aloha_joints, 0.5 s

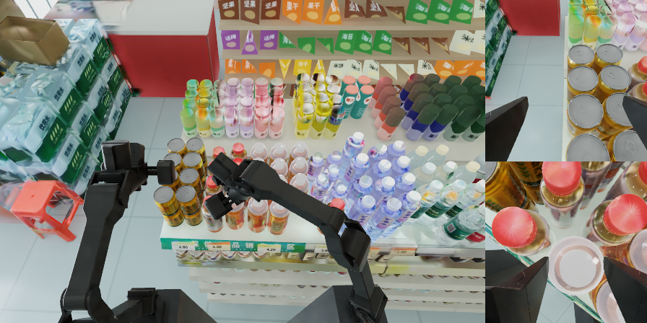R joints 55 118 118 -68 6 18, 289 66 188, 31 24 -92, 58 -82 -2, 46. L joints -1 70 74 -44 1 1, 351 304 285, 76 -3 -64, -4 -100 0, 86. Camera -99 26 943, 57 1 -82, -2 -100 -2
[-0.015, 1.218, 1.286, -0.769, 0.016, 0.015, 1.00, 0.954, 2.052, 2.052, -1.188, 0.109, 0.322, 0.54]

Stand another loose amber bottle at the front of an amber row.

[-0.015, 1.218, 1.286, -0.769, 0.016, 0.015, 1.00, 0.972, 2.032, 2.026, -1.182, 0.126, 0.366, 0.03]
